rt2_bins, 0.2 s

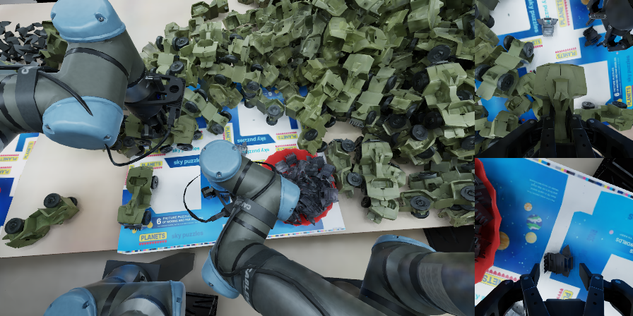R 314 43 32, 0 0 -100, -50 86 0, 68. L 435 218 190, 0 0 -100, -100 0 0, 19. Camera 188 2 683, 34 2 -94, 7 -100 0

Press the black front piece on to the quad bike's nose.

0 127 128 120 127 128 129 58 128 128 128 128 128 128 255
